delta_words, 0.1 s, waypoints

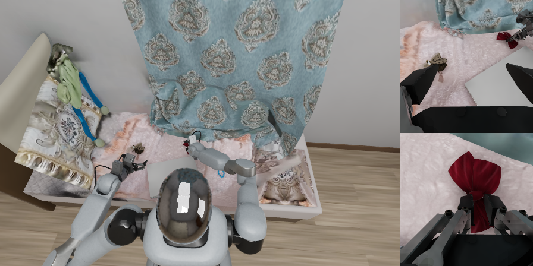R -35 1379 756, -15 85 51, 96 1 26, 18. L -329 1154 558, 27 59 76, 94 0 -34, 98. Camera 1390, 2 84 54, 100 -3 0

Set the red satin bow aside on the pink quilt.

R up 40 tipaway 0 close 18
